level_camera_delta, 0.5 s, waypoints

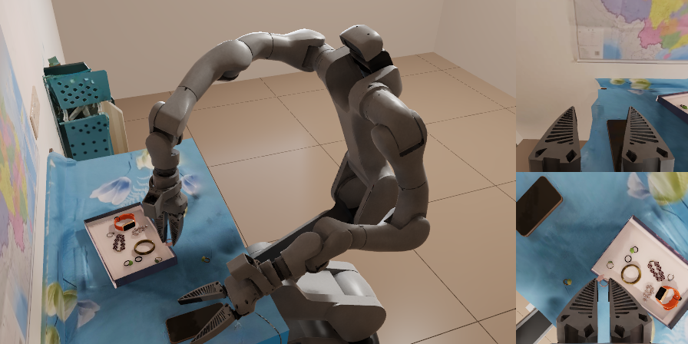R -258 991 1103, -6 100 0, -93 -5 36, 25. L -164 964 785, -87 38 -31, -33 0 94, 119. Base. Camera 1060, 0 56 83, 100 0 0

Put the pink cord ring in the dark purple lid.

R423501493500436520496 L500500500500500500500 B500500500
